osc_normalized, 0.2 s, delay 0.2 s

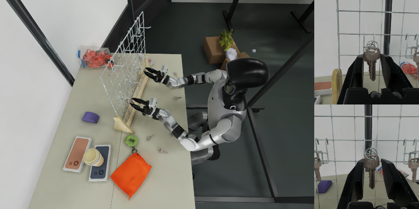R 403 -184 237, 91 -14 39, -15 -99 0, 24. L 437 23 237, 90 -16 41, -17 -99 0, 24. Camera 276 420 885, 6 -52 -85, -99 -11 0

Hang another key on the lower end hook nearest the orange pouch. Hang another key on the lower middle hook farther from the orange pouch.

[0.032, -0.003, 0.000, 0.000, 0.000, 0.000, 0.54, 0.031, 0.000, 0.006, 0.000, 0.000, 0.000, 0.52]
